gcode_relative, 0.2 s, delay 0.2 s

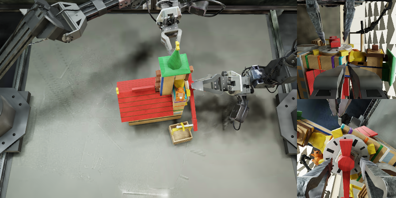R 69 -108 127, -15 99 0, 44 7 -89, 44. L 128 -55 175, -94 -23 -26, -27 1 96, 2. Camera -267 12 839, 38 0 -92, 1 -100 0

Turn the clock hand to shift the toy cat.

T1 G91 G1 X0.0 Y0.0 Z0.0 A0.0 B0.0 C0.0 S44.0
T2 G91 G1 X-3.4 Y-0.1 Z-0.5 A0.3 B0.0 C0.0 S2.0
